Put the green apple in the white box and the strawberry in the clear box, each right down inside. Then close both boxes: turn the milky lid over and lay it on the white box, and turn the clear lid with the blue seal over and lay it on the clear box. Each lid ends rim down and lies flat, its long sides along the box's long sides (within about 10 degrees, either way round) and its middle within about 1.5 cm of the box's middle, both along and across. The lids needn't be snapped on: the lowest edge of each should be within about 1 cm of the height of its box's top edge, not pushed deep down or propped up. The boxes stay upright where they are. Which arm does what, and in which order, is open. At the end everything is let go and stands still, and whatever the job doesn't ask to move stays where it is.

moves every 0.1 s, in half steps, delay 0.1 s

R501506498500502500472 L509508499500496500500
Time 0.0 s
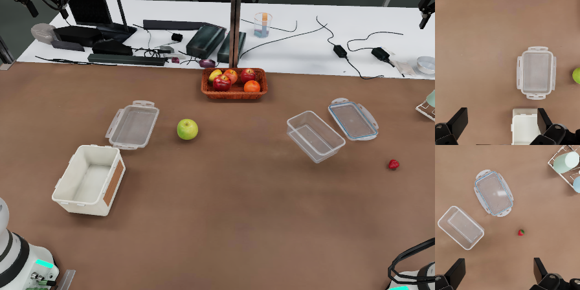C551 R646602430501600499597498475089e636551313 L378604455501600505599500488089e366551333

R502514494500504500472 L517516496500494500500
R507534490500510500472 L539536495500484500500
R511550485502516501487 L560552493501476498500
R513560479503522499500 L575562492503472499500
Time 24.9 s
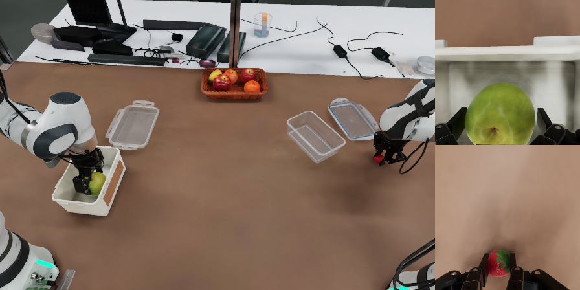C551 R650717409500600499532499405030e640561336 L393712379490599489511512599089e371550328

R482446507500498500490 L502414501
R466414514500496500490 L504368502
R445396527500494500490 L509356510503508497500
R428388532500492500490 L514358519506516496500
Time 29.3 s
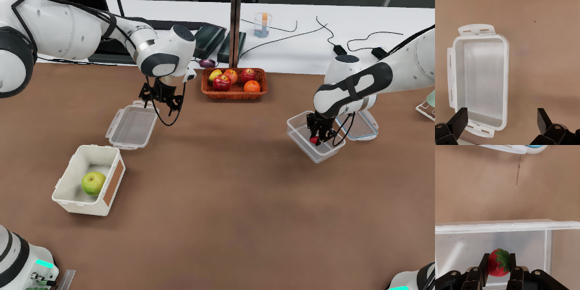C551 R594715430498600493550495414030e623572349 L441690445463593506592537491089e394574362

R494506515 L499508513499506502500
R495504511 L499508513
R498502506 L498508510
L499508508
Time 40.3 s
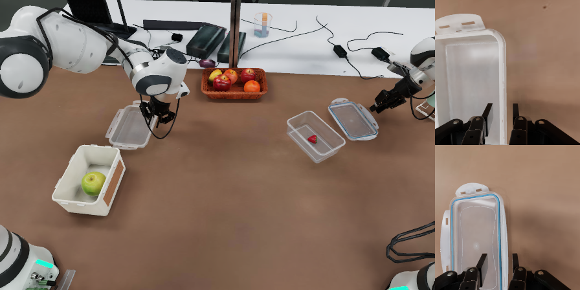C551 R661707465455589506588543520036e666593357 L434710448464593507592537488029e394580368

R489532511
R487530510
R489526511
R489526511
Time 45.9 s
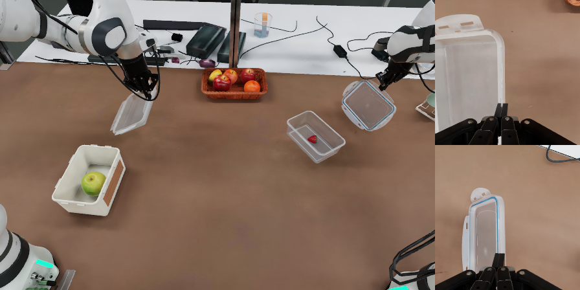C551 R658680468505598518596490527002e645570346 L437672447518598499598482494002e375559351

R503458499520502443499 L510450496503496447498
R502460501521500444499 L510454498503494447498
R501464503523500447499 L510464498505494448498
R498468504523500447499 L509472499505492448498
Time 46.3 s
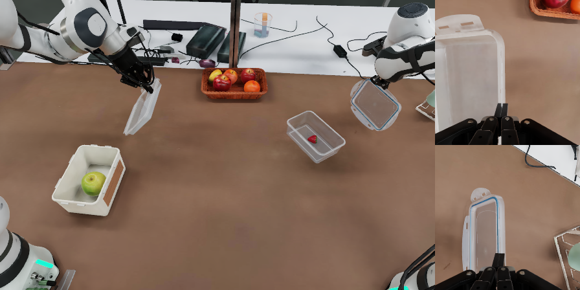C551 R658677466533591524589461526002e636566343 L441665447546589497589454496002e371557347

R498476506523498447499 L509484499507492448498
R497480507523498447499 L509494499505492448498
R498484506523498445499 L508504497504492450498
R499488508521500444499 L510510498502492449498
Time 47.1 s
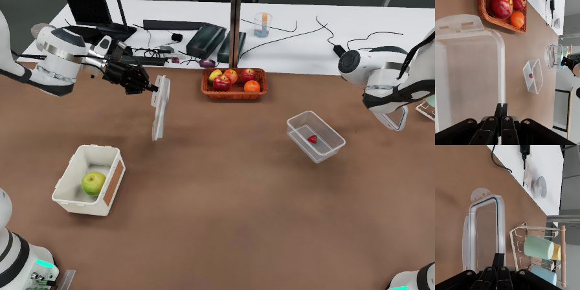C551 R659677461573557536555418518002e622567344 L446663445586552502552414500002e364558350

R495494533522496457499 L512528512502494460498
R494488534520494463499 L512522514501494466498
R494484539520494467499 L512514514502494468498
R494480541520494467499 L513508516502494470498
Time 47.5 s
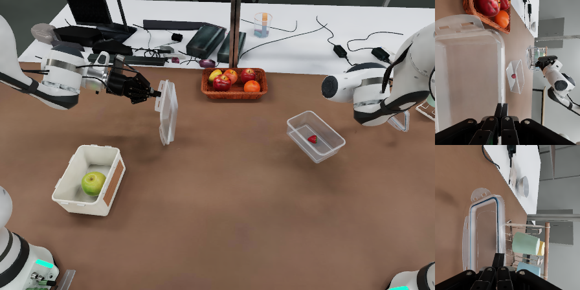C551 R659681459583540539538409515001e615572347 L448668445594534503534406501002e360563358

R491480542521494470499 L512508518504494471498
R488480543521492472499 L510508517503494473498
R486482544520492474499 L507510518502492475498
R486480544517492479499 L506506518501494481498
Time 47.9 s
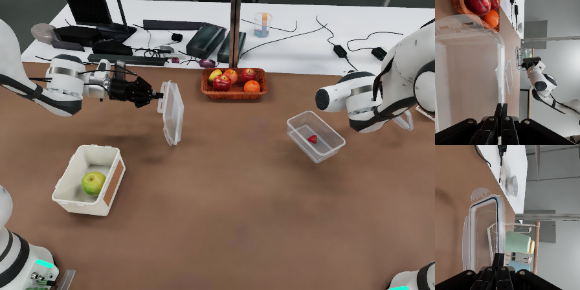C551 R660681459587529540526404512001e611576349 L450669445597522503522403501002e357567363

R485476546517492485499 L502502516503494488498
R485474546515492489499 L500498515503494493498
R485470546515492491499 L500494515503494493498
R484470543514492493499 L499494513502494494498
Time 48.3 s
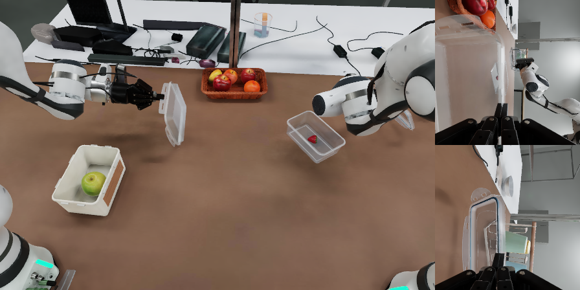C551 R660682460588524541522403511001e609578351 L451671445598518504518402501002e356570366

R485478535511494494499 L499494513502494494498
R489490521509496495499 L498498510502496496498
R493498510 L498502506
R499504502 L498506504
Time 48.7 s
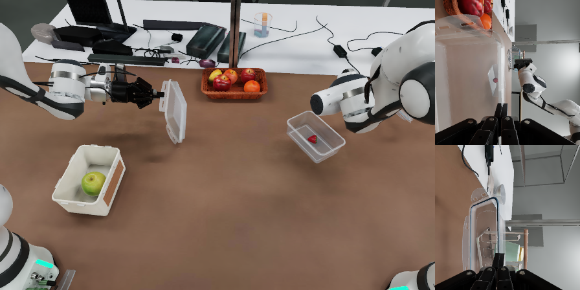C551 R658678464587519545519402506001e608579351 L451669447599515506515401500002e355570366

R503502499 L501506503
R505500498 L502504501
R503496497
hold
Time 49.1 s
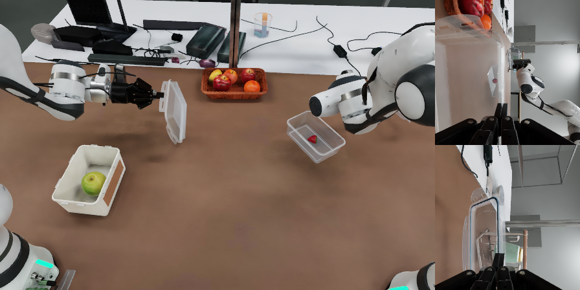C551 R658679465587518545518402505002e607581352 L451670447599515506515401501002e354571367

hold
hold
hold
hold
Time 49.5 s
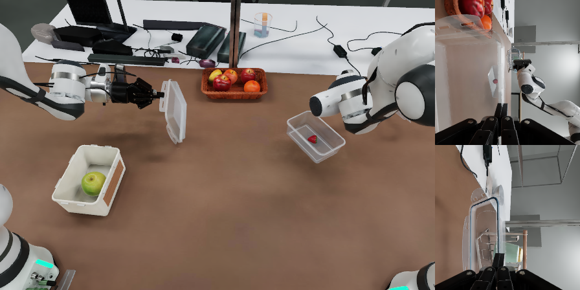C551 R658679465588518545518402505002e607581352 L451670447599515506515401500002e354571367

hold
R495500496 L494502500
R490502493 L486504498
R471512488 L458514497
R451520482498500504499 L429522494499500502498
R437526474 L406530491500502504498
R431528469496504509499 L395534482500504511498
R429532462495506513499 L393532475499506517498
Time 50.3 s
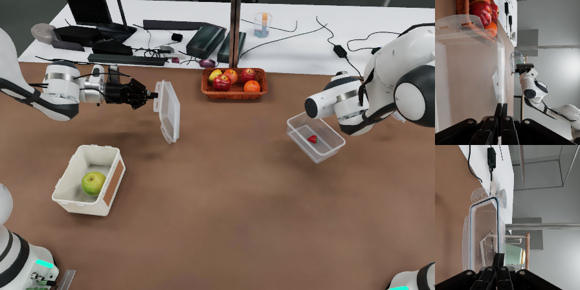C551 R652681464586520547519402506002e606581351 L442673449598517509517402501002e352571366

R429532462493506521499 L400530471498506525498
R433528463491506527499 L403532468496506535498
R439526464488506534499 L408538466495506548498
R445526466486504539499 L414542466493504558499
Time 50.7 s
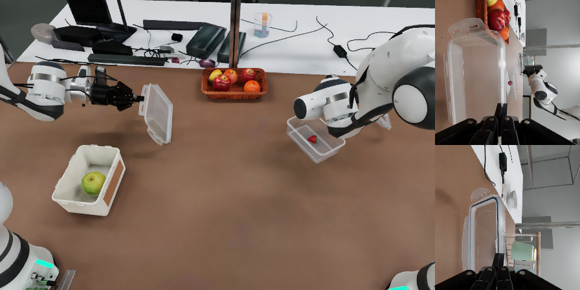C551 R641685461585528546527404507002e604580350 L429677450596526508526403500002e350570364

R455530468481502544499 L423546467493504564499
R459536468480502548499 L430548466494502567498
R466542468478502552499 L434554466494502567499
R466544468478502552499 L434560466492502566499
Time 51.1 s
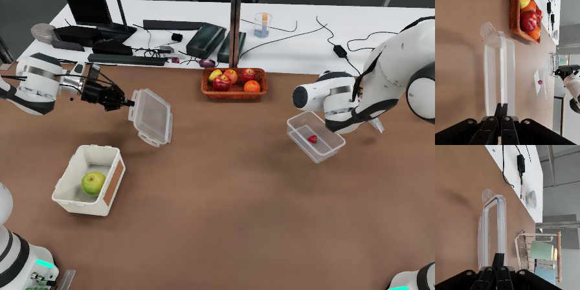C551 R633687459578545544545411512001e607575347 L419684449586551508551414501002e353565360

R468548469477500553499 L433570468493502564499
R468552467477500553499 L433576469492502560499
R468558469478500552499 L438576472493500552499
R468562469479502550499 L446574473494500545499
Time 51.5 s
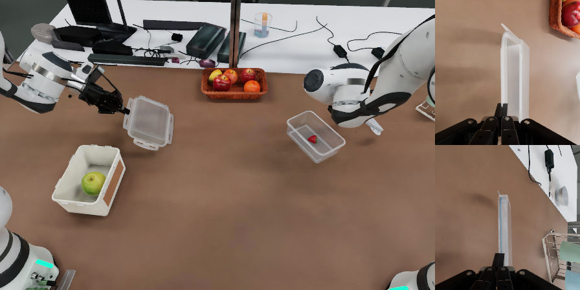C551 R629693458564566539565426519001e614572346 L412694448567574506574433502002e359563358

R469562472482502542499 L467542475495502526498
R470560474485500535499 L488512477495502511499
R474540478491500522499 L506474474494504498499
R477524484493500512499 L517446470496504490498
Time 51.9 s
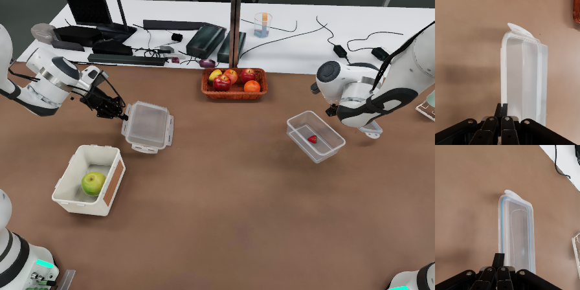C551 R626699456550579535577441523001e619571347 L410699446558581506581442502002e361563358

R478510486495500507499 L528424464496506483499
R472490490496498498499 L525402450498506480498
R471474492499496491499 L515394433500506478499
R460448487503494482499 L491402409500506480498
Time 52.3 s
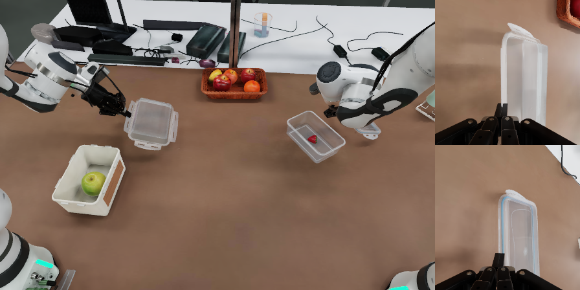C551 R623700455549580535578442524001e619571347 L415692444565576503576435501002e362560354

R450426485506492476499 L472412391500506485499
R438420476506492474499 L457432386498506488498
R433422468507492477499 L450446388499504491499
R434440457508494482499 L442460391499504491498
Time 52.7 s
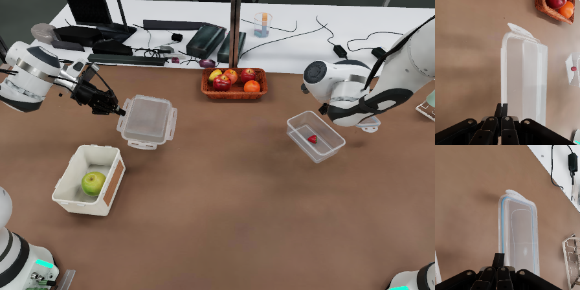C551 R616691454555574539570433526001e615568343 L414681433571570501570429499002e362554343

R435456449506494485499 L438468394500504489498
R441468445505494487499 L436470395500504489498
R444476442505494487499 L432474398500504489498
R445482440505494487499 L432476400500504489498
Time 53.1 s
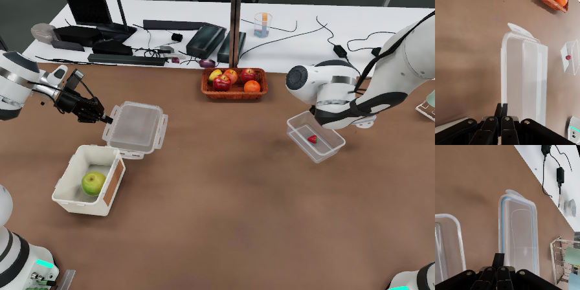C551 R605684449559568544563427527001e611565337 L406678421574567499567426498002e363551333

R445486440505494489499 L433478400500504489498
R443490439505494489499 L432482398500504489498
R443494439507494490499 L429486396499506491498
R445496440507494490499 L429488396499506493498
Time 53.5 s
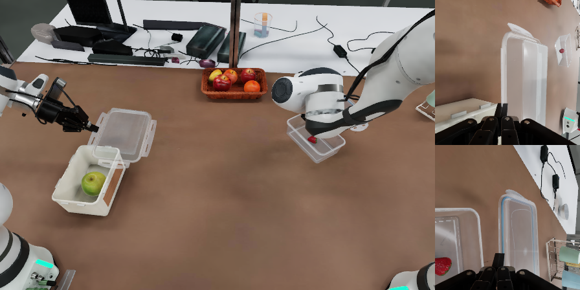C551 R595682441561563548558423528001e608564334 L396677410578563499563422497002e362549327

R446502438506494492499 L429490396499508493498
R448504439506494492499 L431490397499508493498
R449506441506494492499 L432492400498508490498
R467504456503496493499 L451488421499506493498
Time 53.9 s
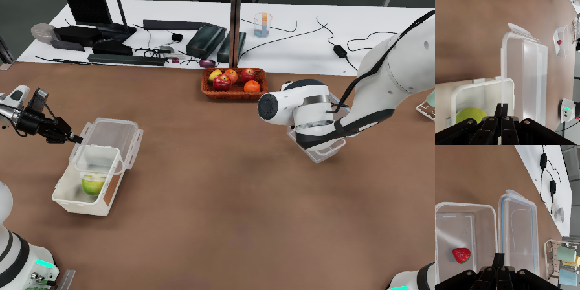C551 R586683433562559552553420528001e604564331 L386678399580560497560420496002e361549324

R472510462503496493499 L457490428499506493498
R478516469502498494499 L462490432498506495498
R481520473504498495499 L463490432498506495498
R480522474 L466490436498506495498
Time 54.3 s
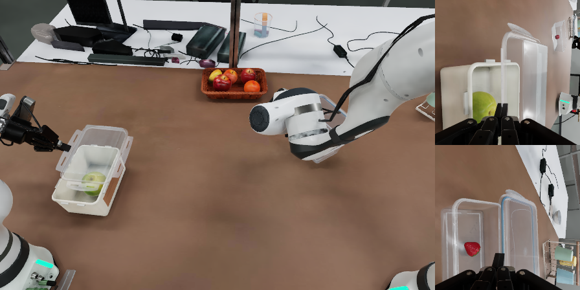C551 R581683428562557554550418528001e602564330 L379679392582557496557418495002e359548323

R481524477502498494499 L471490440498504495498
R484524480 L478490445498504495498
R487520484 L483490452497504497498
R490520487 L486490455497506497498
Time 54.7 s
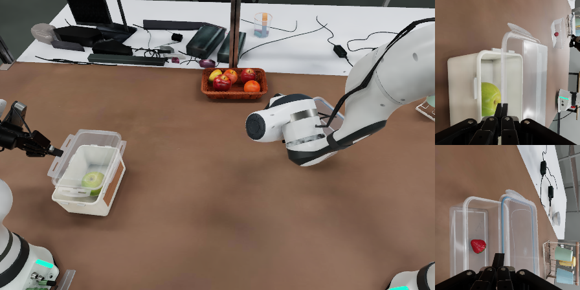C551 R579685425562556555549417528001e601564329 L375680387583556496556417495002e358548322

R491520490 L488490456497506497498
R491520490503500497499 L486490455497506497498
R491522490 L484492456498504495498
R493520491 L487492458498504495498
